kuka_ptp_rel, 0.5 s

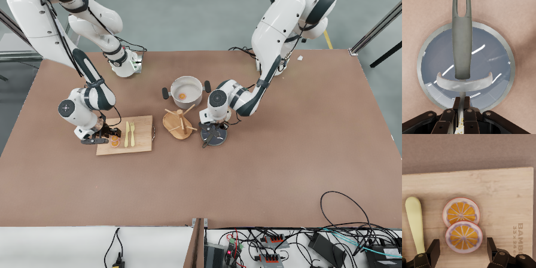R joints 4 21 -2 -134 4 155 -5, 511 -515 40, -2 0 -100, 6 -100 0, 68. L joints -40 35 -3 -104 4 132 -10, 458 113 58, -8 8 -99, -57 -82 -2, 9. Camera 828 27 939, -34 -2 -94, 0 100 -2

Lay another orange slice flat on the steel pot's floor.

R: PTP_REL {A1 -0.01, A2 0.94, A3 0.09, A4 0.14, A5 0.14, A6 0.81, A7 -0.07}
R: GRIP(67.5)
L: PTP_REL {A1 -0.04, A2 -0.12, A3 0.09, A4 -0.11, A5 -0.10, A6 -0.16, A7 0.04}
L: GRIP(0.0)
